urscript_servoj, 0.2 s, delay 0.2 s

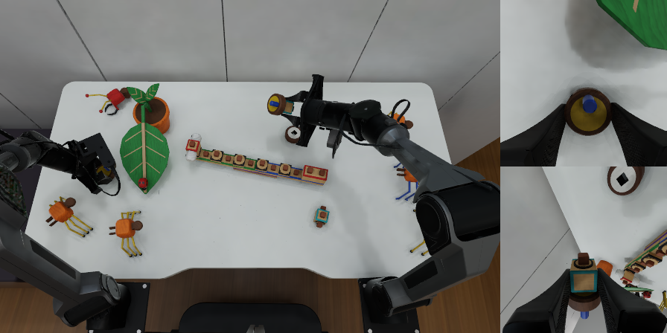R joints 10 103 -63 71 26 47, 432 -112 177, 54 57 -62, -83 22 -52, 31. L joints 27 114 -61 -23 43 100, 327 394 23, 13 -24 -96, -85 -53 2, 52. Camera -1 -1 854, 38 -1 -93, -2 -100 1
servoj([0.1798, 1.7909, -1.1053, 1.2363, 0.4604, 0.8139]) # right
rq_move(175) # right
servoj([0.4777, 1.9906, -1.0717, -0.3929, 0.7531, 1.7528]) # left
rq_move(122) # left

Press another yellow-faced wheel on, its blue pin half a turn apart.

servoj([0.2143, 1.7385, -1.0686, 1.1145, 0.4603, 0.6737]) # right
rq_move(255) # right
servoj([0.4428, 1.8299, -1.1382, -0.3525, 0.9359, 1.5528]) # left
rq_move(227) # left
